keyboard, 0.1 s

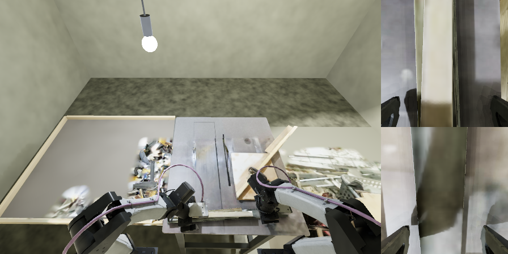R 330 848 251, 18 98 -1, 5 -2 -100, 64. L 18 847 235, 53 85 -1, 3 -3 -100, 82. Camera 869, 0 73 68, 100 1 0

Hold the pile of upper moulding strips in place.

R> x1 L> d1 f3 x1
